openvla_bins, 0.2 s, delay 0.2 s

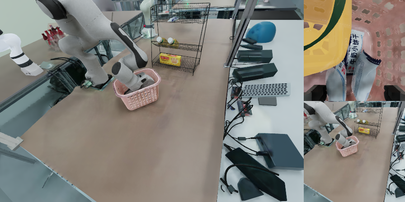R -41 -53 837, 51 42 75, 77 -62 -18, 73. Camera 655, -12 -65 -75

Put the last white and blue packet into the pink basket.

123 104 100 128 128 128 236
